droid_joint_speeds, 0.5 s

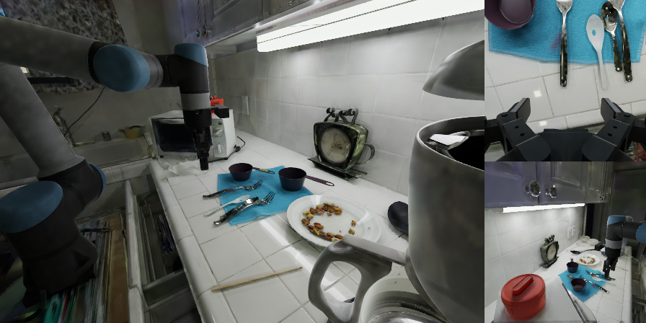R joints -207 -102 118 -105 -91 -12, 400 -56 126, -3 0 -100, -26 -97 0, 85. Camera 215 -601 356, 47 80 -39, 85 -52 -5

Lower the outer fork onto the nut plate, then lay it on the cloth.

done
